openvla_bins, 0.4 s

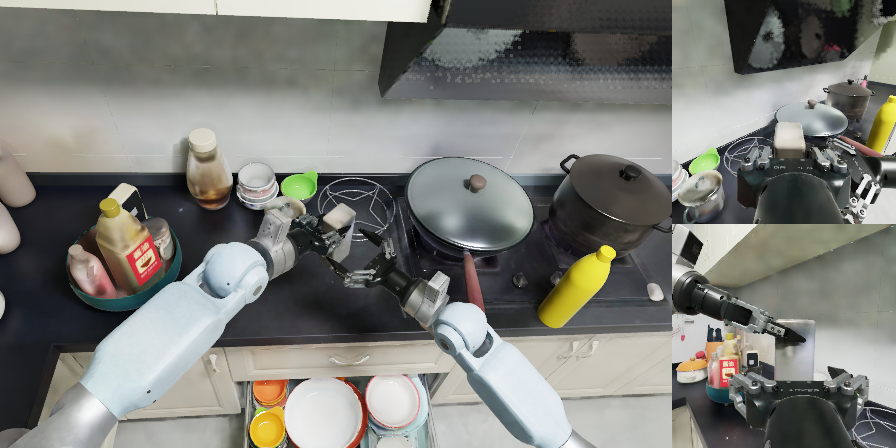R 14 39 973, -75 -54 39, 66 -55 52, 103. L 8 -4 946, 57 -27 78, 76 53 -37, 41. Camera 1070, 7 -64 -76

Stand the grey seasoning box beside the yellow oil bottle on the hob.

124 126 130 128 128 128 255 133 132 125 128 130 130 0
